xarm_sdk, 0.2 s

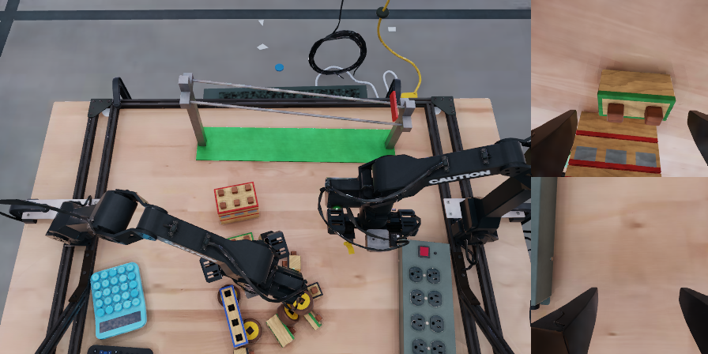R -38 -203 90, -25 0 -97, 3 100 0, 56. L -49 66 63, 46 9 -88, -30 95 -6, 76. Camera -304 2 1023, 41 1 -91, 0 -100 -1
right.set_servo_cartesian([-37.6, -203.2, 89.8, -179.8, -14.7, 178.4])
right.set_gripper_position(591)
left.set_servo_cartesian([-48.5, 65.6, 62.9, -176.1, 28.0, -160.6])
left.set_gripper_position(806)

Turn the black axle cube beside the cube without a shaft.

right.set_servo_cartesian([-37.6, -203.4, 89.6, -179.8, -14.7, 178.4])
right.set_gripper_position(599)
left.set_servo_cartesian([-51.4, 54.7, 69.9, -169.7, 21.6, -151.5])
